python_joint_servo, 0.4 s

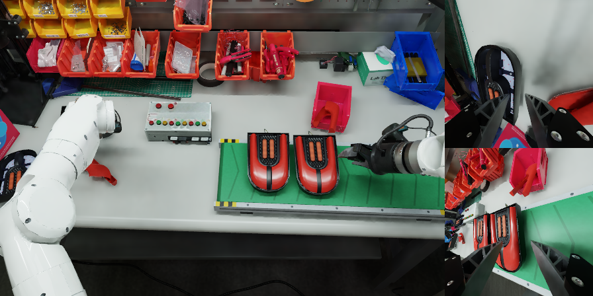R joints 24 -11 -21 -86 144 59 -16, 506 -315 120, 46 51 -73, -6 -80 -60, 50. L joints -22 -64 59 -50 -38 23 -44, 673 411 50, 42 37 -83, -88 -6 -47, 27. Camera -9 -12 965, 56 2 -83, -2 -100 -4
right.servo_j([0.411, -0.192, -0.362, -1.492, 2.516, 1.032, -0.286])
right.gripper.move(0.050)
left.servo_j([-0.384, -1.117, 1.022, -0.877, -0.663, 0.398, -0.772])
left.gripper.move(0.027)

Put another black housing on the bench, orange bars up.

right.servo_j([0.602, -0.190, -0.557, -1.496, 2.527, 1.037, -0.263])
left.servo_j([-0.338, -1.131, 1.016, -0.815, -0.668, 0.369, -0.769])
left.gripper.move(0.026)
